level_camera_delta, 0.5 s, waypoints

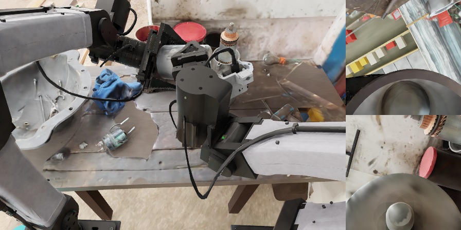R 45 303 390, 8 1 100, 28 96 -4, 76. L 17 325 392, 95 29 -10, 24 -48 84, 94. Camera 567, -1 78 63, 100 1 0

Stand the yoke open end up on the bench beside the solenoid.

R500500500500500500459 L499496504509496501500
